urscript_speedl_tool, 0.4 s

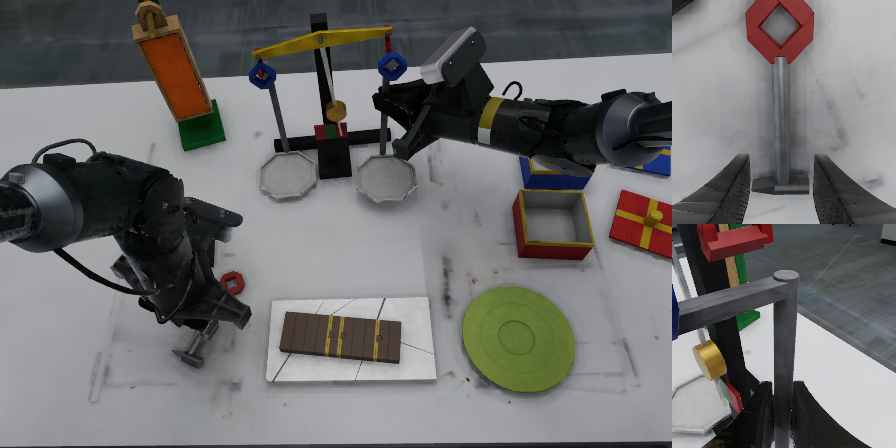R 37 440 452, -78 25 56, 60 6 80, 9. L -202 529 198, -5 99 -14, 92 -1 -40, 34. Camera 569, -6 85 52, 100 7 0

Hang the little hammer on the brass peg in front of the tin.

speedl(in_tool([0.012, 0.029, 0.026, 0.00, 0.01, -0.01]), a=5) # right
rq_move(255) # right
speedl(in_tool([-0.004, -0.002, 0.040, 0.00, -0.03, -0.02]), a=5) # left
rq_move(166) # left
